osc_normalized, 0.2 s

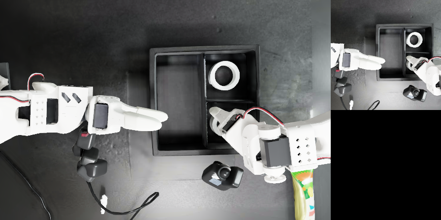R -39 -55 21, 1 7 -100, -70 -72 -6, 43. L -17 60 114, -6 -100 0, 1 0 -100, 57. Camera 36 62 522, -10 -3 -99, 1 -100 3

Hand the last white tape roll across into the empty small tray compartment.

[0.001, 0.000, 0.069, 0.006, 0.001, 0.002, 0.01, 0.000, 0.000, 0.000, 0.000, 0.000, 0.000, -0.03]
